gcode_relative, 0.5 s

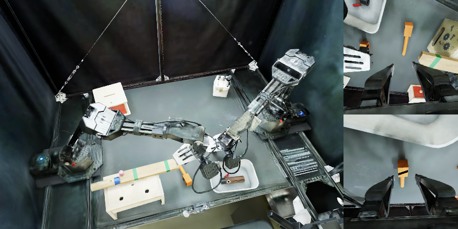R -87 -136 56, 32 6 -95, -13 99 2, 45. L -158 8 166, 19 3 -98, -33 94 -4, 41. Camera -510 150 905, 60 -13 -79, -22 -97 -1

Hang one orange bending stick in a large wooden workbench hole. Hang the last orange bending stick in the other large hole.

T1 G91 G1 X-0.2 Y0.5 Z-0.3 A0.1 B-0.2 C0.1 S45.0
T2 G91 G1 X-47.2 Y1.2 Z-42.4 A3.0 B-2.1 C-4.9 S41.5
